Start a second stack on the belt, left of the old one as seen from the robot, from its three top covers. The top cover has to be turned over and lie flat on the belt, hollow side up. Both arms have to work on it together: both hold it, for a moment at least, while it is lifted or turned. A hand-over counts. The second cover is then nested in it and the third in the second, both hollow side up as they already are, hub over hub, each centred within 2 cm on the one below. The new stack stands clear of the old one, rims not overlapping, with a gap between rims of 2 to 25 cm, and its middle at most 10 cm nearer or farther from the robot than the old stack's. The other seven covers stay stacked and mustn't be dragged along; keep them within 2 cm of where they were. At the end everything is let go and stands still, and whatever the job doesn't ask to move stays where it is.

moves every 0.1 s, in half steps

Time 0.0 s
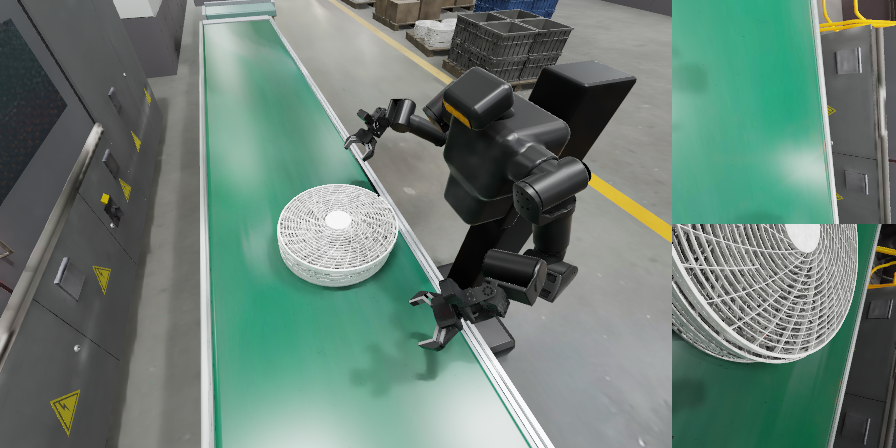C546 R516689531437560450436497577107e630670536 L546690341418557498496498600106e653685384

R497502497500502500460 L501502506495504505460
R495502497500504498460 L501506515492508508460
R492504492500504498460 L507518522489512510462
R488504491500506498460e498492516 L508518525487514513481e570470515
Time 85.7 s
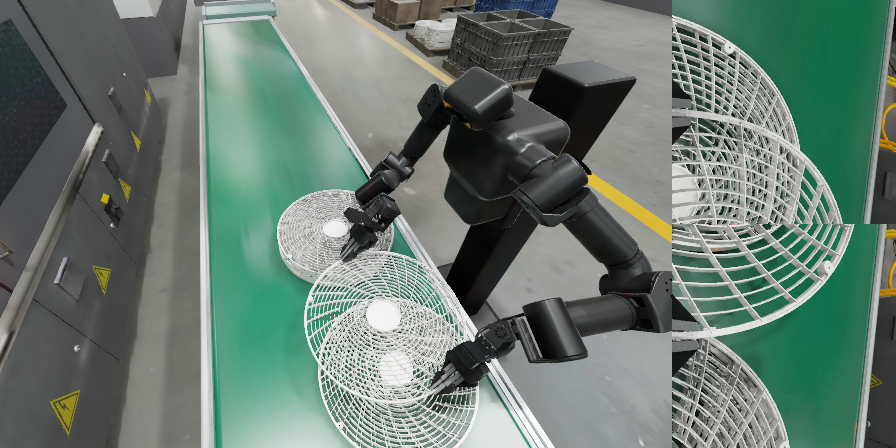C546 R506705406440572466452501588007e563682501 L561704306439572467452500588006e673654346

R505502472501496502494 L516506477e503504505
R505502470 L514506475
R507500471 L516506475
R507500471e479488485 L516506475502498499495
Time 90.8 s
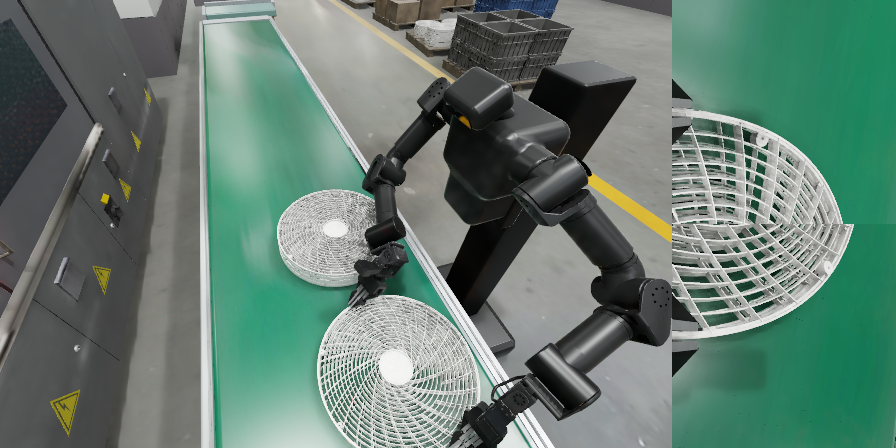C546 R513730378440572464448500586007e551672482 L572731281440572464448500586006e669657345

L502504500
hold
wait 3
R500500500500498500514 L502500500500500500514
R500500500500498500513 L502500500500500500513
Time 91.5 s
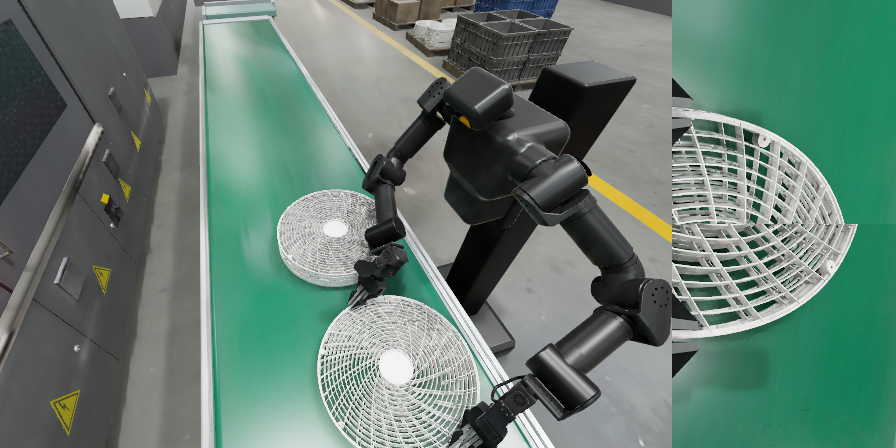C546 R513731379441572464448499586012e551672482 L572731280440572464448500585012e669657345

R500498500500500500510 L500500500500500500510
R501494494 L497500505
R501496494 L497500505
R501496496 L497500505
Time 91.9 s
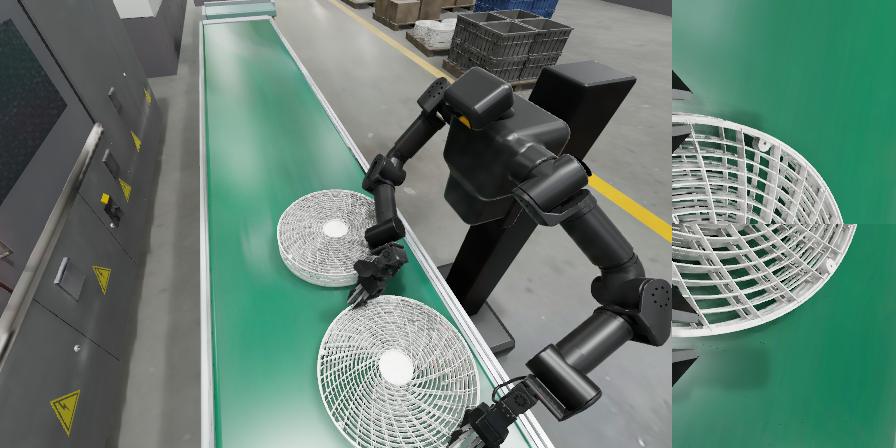C546 R513731379441572464448499586018e551672482 L573731280441572464448500585018e669657345

L497498505
R500486500 L497488503
R500474500 L500476502
R498472500 L500472498
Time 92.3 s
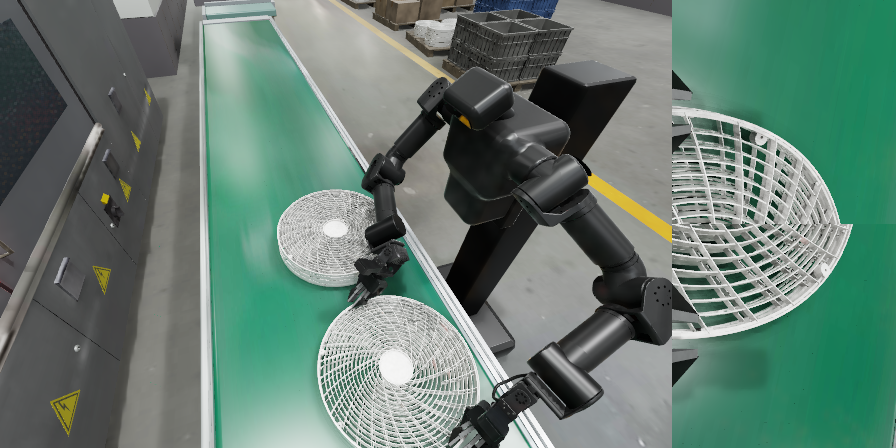C546 R513728378441572464448500585018e550671483 L572728281440572464448499586018e670657345

R500474502 L502472499
R503474505 L506472501
R503472505 L506470501
R503470503 L508470502
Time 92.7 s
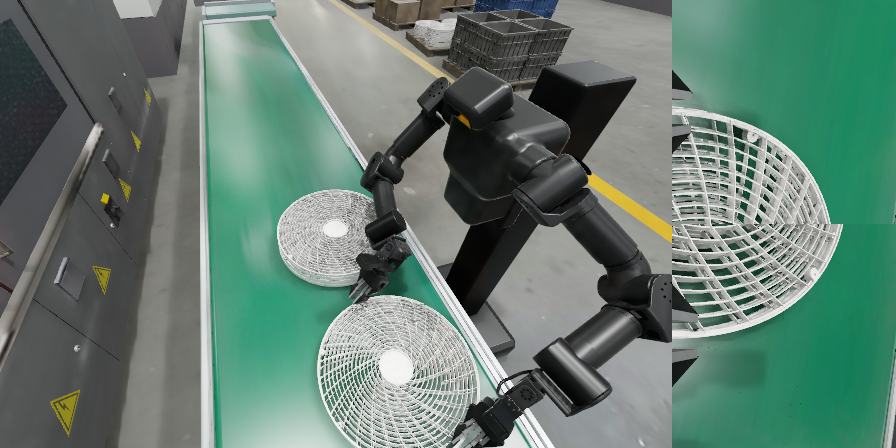C546 R514723379441572464448500585018e548670484 L573723282440572464448499586018e672655345

R503470503 L508470502
R503470505e482488508 L508470502
R503470505e482486508 L508470502
R501476502 L506478501
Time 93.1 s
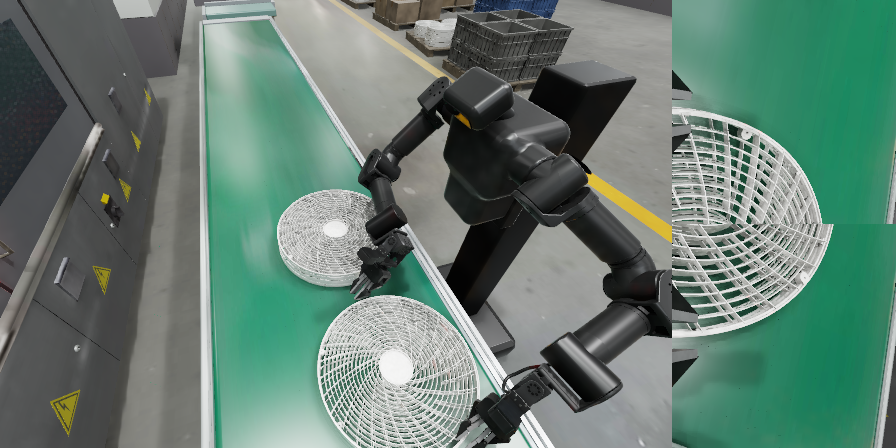C546 R515717380441572464448500586018e546669485 L574717282440572464448499586018e674653346

R505478503500500502532 L508478502498500500532
R508476508500500500532 L511476505500500500532
R508474508498500500522 L513472505500500500522
R507472506498500500506 L513474505500498500507e511502513
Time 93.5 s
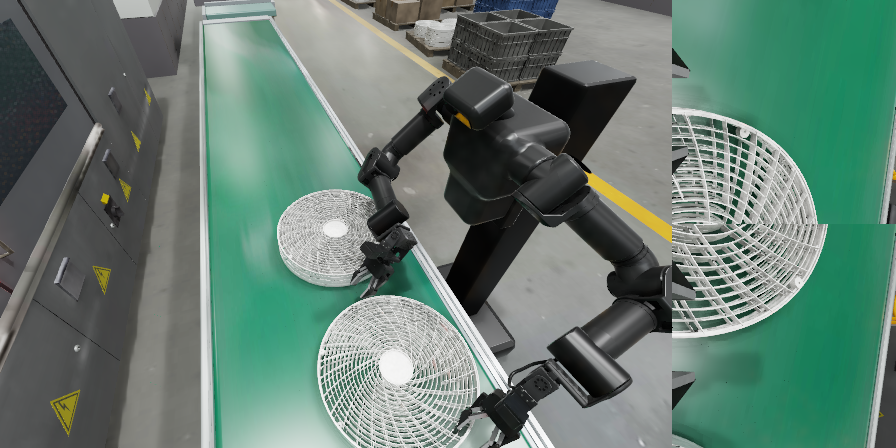C546 R517712381441572464448500585049e545668486 L576713283440572464449500586048e676651347

R509474506 L513474505e509502513
R509472506 L511470505
R508472508 L511470505
R507478506e485488504 L510478502
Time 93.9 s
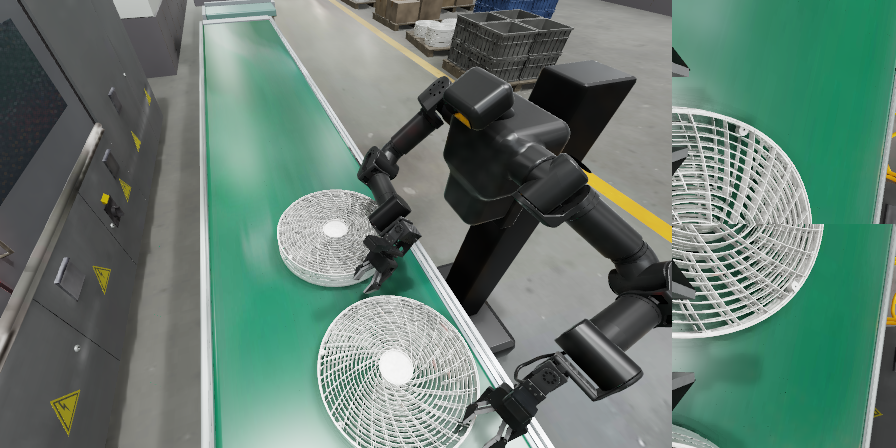C546 R520707382441572464448501585050e544668487 L578707285440572464448499585050e678651349

R501490502e487488501 L506490501
R498496501
hold
hold
